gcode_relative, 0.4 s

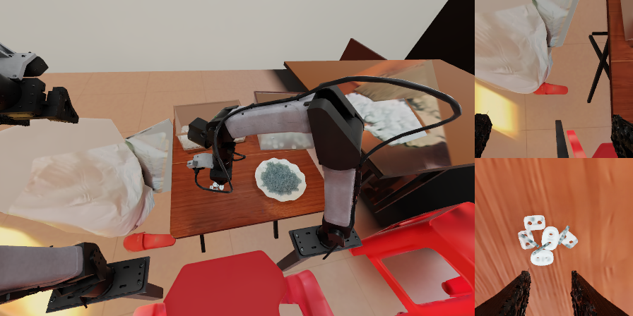R 239 -19 44, 2 2 -100, 98 -21 1, 34. L 273 348 306, 44 -2 -90, -3 -100 1, 94. Camera -104 28 577, 62 -17 -77, -19 -98 7

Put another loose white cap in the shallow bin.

T1 G91 G1 X-1.9 Y-0.5 Z-11.8 A-0.1 B0.0 C0.1 S35.1
